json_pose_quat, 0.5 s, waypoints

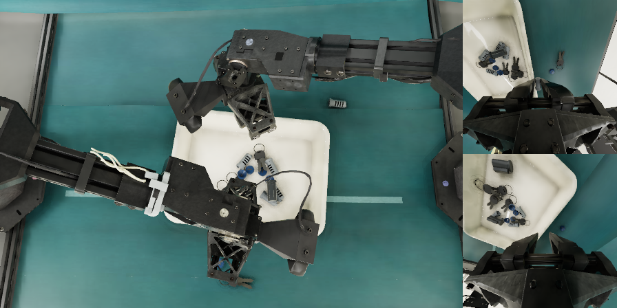R 121 -11 89, 0 -4 -100, 90 44 -2, 26. L -103 11 81, 0 4 -100, -98 20 1, 13. Camera -179 -3 797, 29 2 -96, 2 -100 -2
{"right": {"position": [0.121, -0.011, 0.089], "rotation": [0.009, 0.530, 0.848, -0.016], "gripper": 0.026}, "left": {"position": [-0.103, 0.011, 0.081], "rotation": [0.012, -0.630, 0.776, 0.014], "gripper": 0.013}}

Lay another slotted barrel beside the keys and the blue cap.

{"right": {"position": [0.053, -0.015, 0.080], "rotation": [0.006, 0.329, 0.944, -0.009]}, "left": {"position": [-0.149, -0.010, 0.055], "rotation": [0.008, -0.671, 0.741, 0.009], "gripper": 0.006}}
